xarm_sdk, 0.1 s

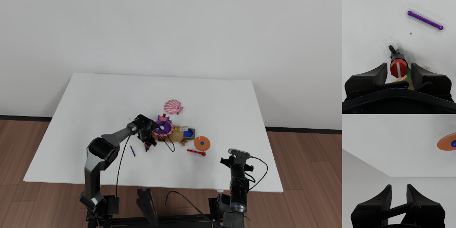R 207 -362 175, 77 -26 -58, 29 96 -5, 23. L 327 93 66, 0 0 -100, 63 77 0, 37. Camera -156 -22 1053, 57 -2 -82, 1 -100 3
right.set_servo_cartesian([206.6, -362.3, 175.3, -174.7, 54.4, 167.7])
right.set_gripper_position(196)
left.set_servo_cartesian([327.2, 93.4, 66.1, 179.9, -0.1, 140.8])
left.set_gripper_position(319)

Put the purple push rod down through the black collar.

right.set_servo_cartesian([206.6, -362.5, 175.1, -174.6, 54.5, 167.8])
left.set_servo_cartesian([327.6, 94.6, 68.7, 180.0, 0.0, 141.2])
left.set_gripper_position(313)
